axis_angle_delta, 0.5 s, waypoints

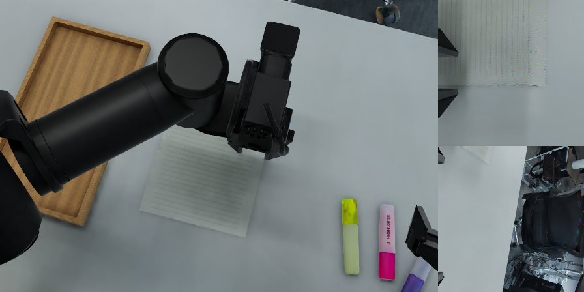R 353 -213 212, 79 16 -59, 19 -98 -2, 107. L 425 42 64, 2 0 -100, -3 -100 0, 37. Camera 171 44 834, 30 7 -95, 21 -98 0

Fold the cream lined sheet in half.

left position: 0.4 -1.4 -2.4; rotation: 0.11 0.92 0.38 1.2; gripper: 3.6
